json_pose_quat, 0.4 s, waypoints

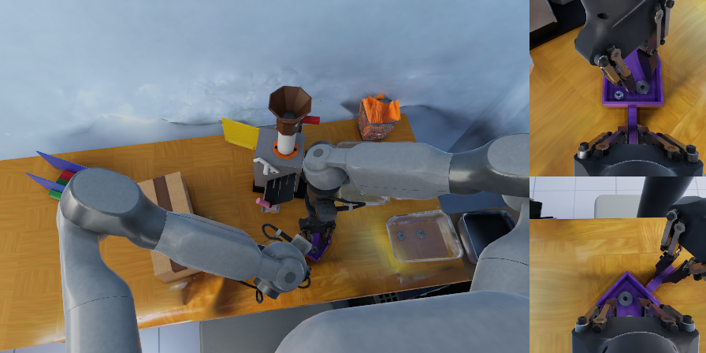R 346 -136 21, -32 0 -95, -1 100 1, 29. L 310 -83 12, 25 -24 -94, -70 -71 0, 12. Camera 103 34 990, 44 -6 -90, -13 -99 0
{"right": {"position": [0.346, -0.136, 0.021], "rotation": [0.163, 0.004, -0.987, -0.003], "gripper": 0.029}, "left": {"position": [0.310, -0.083, 0.012], "rotation": [0.066, 0.911, -0.374, 0.162], "gripper": 0.012}}

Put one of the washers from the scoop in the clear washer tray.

{"right": {"position": [0.345, -0.136, 0.016], "rotation": [0.164, 0.004, -0.986, -0.002], "gripper": 0.030}, "left": {"position": [0.309, -0.083, 0.012], "gripper": 0.000}}
